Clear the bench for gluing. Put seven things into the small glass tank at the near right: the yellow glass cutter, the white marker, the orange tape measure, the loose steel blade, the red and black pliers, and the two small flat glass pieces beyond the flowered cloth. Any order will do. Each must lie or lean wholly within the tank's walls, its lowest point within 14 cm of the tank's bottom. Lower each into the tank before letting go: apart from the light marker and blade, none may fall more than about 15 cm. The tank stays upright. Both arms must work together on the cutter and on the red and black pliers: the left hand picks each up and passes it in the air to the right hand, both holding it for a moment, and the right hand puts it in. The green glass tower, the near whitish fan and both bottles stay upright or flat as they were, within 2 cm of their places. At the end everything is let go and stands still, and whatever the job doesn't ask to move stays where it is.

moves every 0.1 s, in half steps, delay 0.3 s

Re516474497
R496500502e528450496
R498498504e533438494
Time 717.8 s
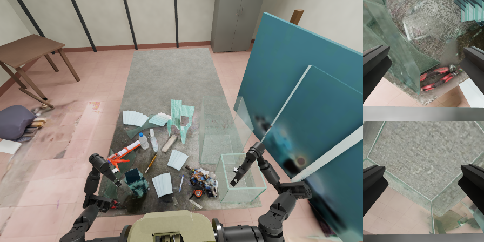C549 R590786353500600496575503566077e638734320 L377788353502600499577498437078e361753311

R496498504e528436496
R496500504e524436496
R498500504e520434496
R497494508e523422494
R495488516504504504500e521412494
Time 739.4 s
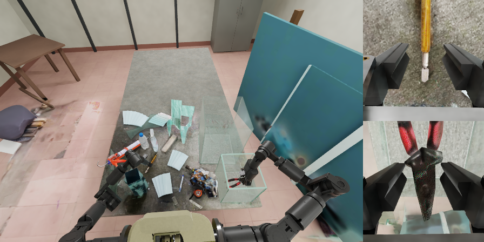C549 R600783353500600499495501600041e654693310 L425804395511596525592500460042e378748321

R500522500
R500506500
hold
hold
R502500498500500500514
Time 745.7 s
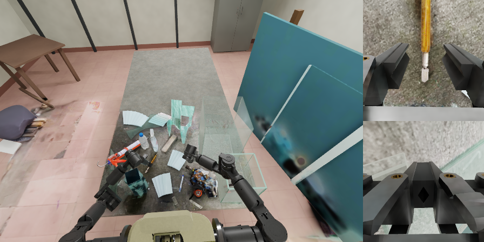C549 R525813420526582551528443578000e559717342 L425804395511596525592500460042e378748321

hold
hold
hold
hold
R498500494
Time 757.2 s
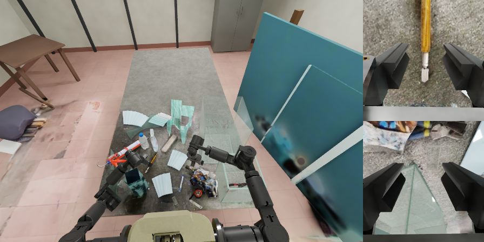C549 R521793394513595528409500541044e576701347 L425804395511596525592500460042e378749321

R494520506
R496504502
hold
hold
R504518506
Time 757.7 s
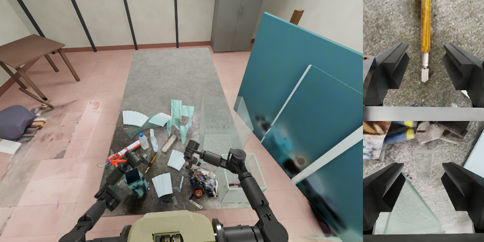C549 R518804398514594531409501541044e569709346 L425804395511596525592500460042e378749321

R505538510
R505544510
R505542510
R505534510
R503528508
R500514504500500500472
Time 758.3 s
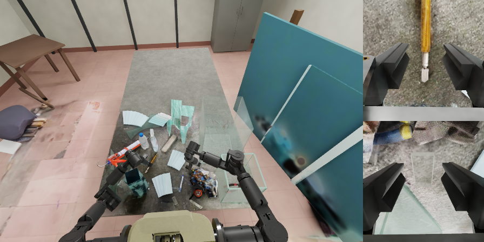C549 R519811400514594531409501541044e568712345 L425804395511596525592500460042e378749321

R498504500500500500472
R500500500500500500480
R500500500500500500487
R500500500500500500487
R500500500500500500487
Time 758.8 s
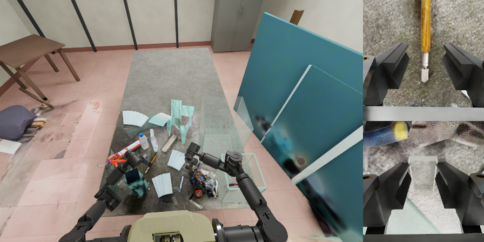C549 R519816401514594530409501541029e567715345 L425804395511596525592500460042e378749321

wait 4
R500472500
R500446500
R499410488498500502490
R502388474
R500376468496502504490
R501376462492502503490
R501376460492502503490
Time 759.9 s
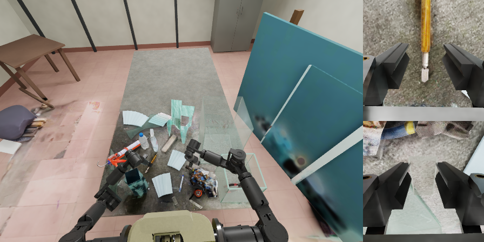C549 R519803398514595529408501540029e570708346 L425804395511596525592500460042e378749321

R501376460494502504490
R509376459494500504490
R517378457492500505490
R535384459492502505490
R551388458492502505490
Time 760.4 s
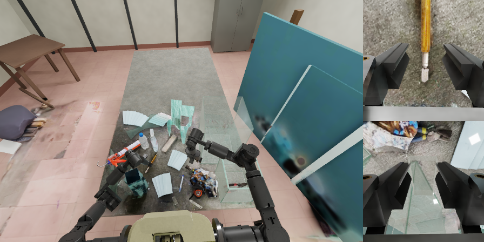C549 R519770388511597523409501542029e576690346 L425804395511596525592500460042e378749321

R573404459490502505490
R589416463490504505490
R609438470490504505490
R618456475492502505490
R626476479492502503490
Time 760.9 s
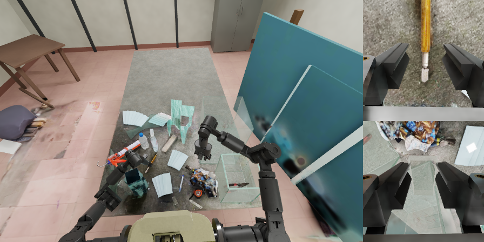C549 R532742376507599514410500543029e590676343 L425804395511596525592500460042e378749321

R628488482492502503490
R627508486492504505490
R627522488490504505490
R615548487490504505490
R605570488492504503490
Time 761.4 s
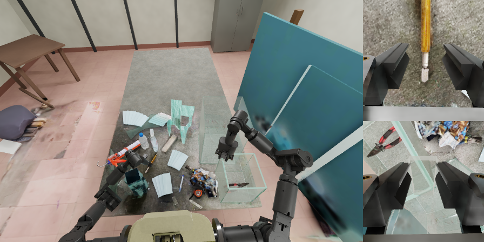C549 R564734370503600506410500544029e617675336 L425804395511596525592500460042e378749321

R583596490
R563612493
R538622495
R522628496
R510630497
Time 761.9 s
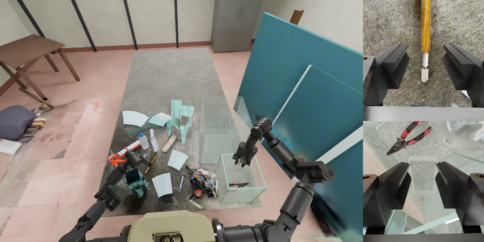C549 R590752368500600500411500546029e639686325 L425804395511596525592500460042e378749321

R502630498
R500628498
R500626496
R500606496
R500588496
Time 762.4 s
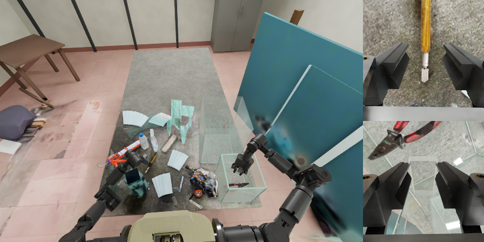C549 R594785367500600500411500546029e645699321 L425804395511596525592500460042e378749321

R500560500
R500540500
R500520498
R500506498
hold
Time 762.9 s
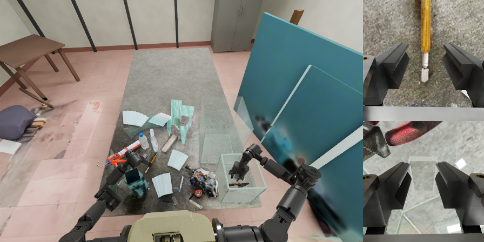C549 R594808367500600499411501546029e645708322 L425804395511596525592500460042e378749321

hold
R500498500500500500518
R500496500500500500518
R500498500500500500516
R500500500500500500506
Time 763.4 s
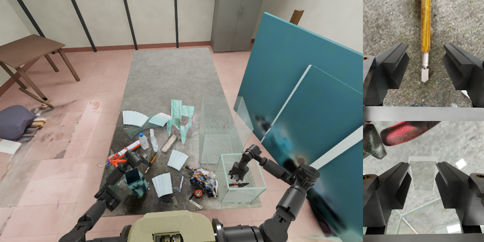C549 R594809367500600499411501546030e645709322 L425804395511596525592500460042e378749321

hold
hold
R500470500
R500440500
R500402502
R500378502
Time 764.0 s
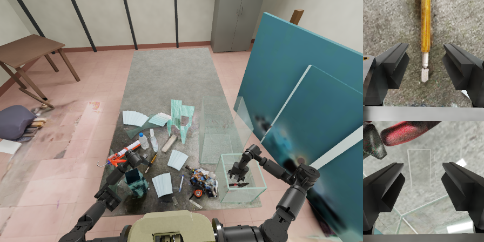C549 R594808366501600499411501546044e645708322 L425804395511596525592500460042e378749321

R500364504
R500362502
R496362500
R492364499
R478366494
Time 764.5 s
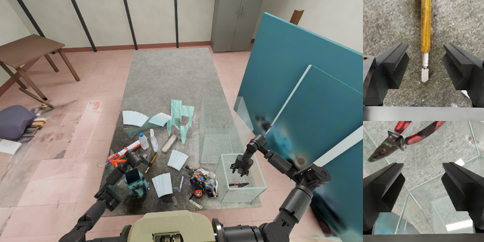C549 R594780367501600499411501545044e645697322 L425804395511596525592500460042e378749321

R467368489
R439386479502496500534
R416402472502494500534
R393438462500490500526
R379468457500488500509
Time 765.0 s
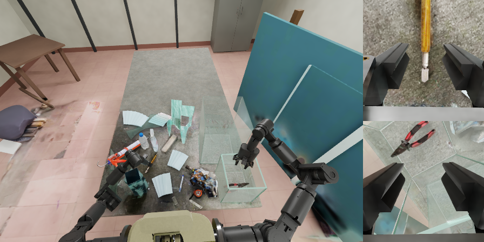C549 R589746365500600499411501546048e638683325 L425804395511596525592500460042e378749321

R377506455500488500500
R377528455500488500500
R387556457500488500500
R397576460500488500500
R412596465498490500500
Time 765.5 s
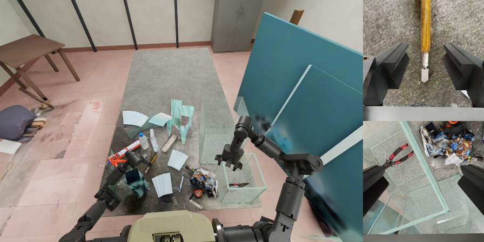C549 R560736355500600500408500539076e621675335 L425804395511596525592500460042e378749321

R424608470498490500500
R438618475500490500500
R448624478500492500500
R455626481500492500500
R461626483500492500500
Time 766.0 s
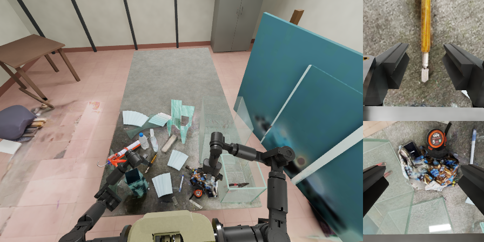C549 R536759346500600500405500531076e604684344 L425804395511596525592500460042e378749321

R469610486500494500500
R475594488500494500500
R481564493
R486544493498496500500
R494520498
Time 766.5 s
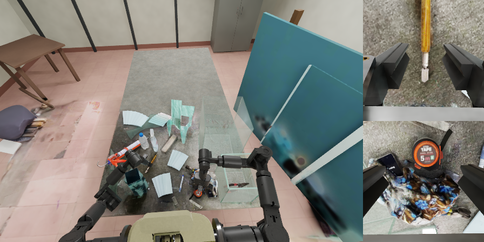C549 R525790342500600500403500525076e595700347 L425804395511596525592500460042e378749321

R498506498
hold
hold
R500518498500504500500
R498538498500506500500
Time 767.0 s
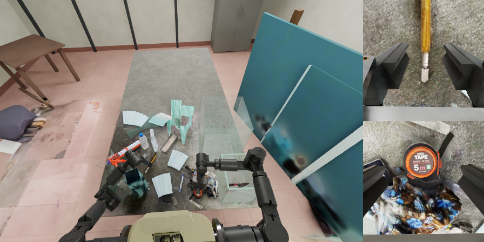C549 R523798341500600499403501523076e592706348 L425804395511596525592500460042e378749321

R500546496
R500544496500504500500
R500544498
R498542498
R500534498
R500526500
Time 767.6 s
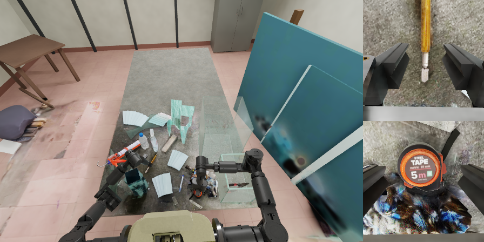C549 R523807341500600500404500526076e592711347 L425804395511596525592500460042e378749321

R500514500500500500460
R500504498500500500460
R500500500500500500460
R500498498500500500460
R500496498500500500460
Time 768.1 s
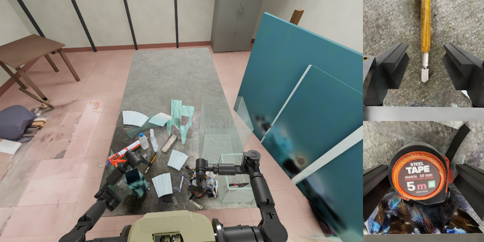C549 R523814340500600500404500526067e591715347 L425804395511596525592500460042e378749321

R500498500500500500460
hold
hold
hold
hold
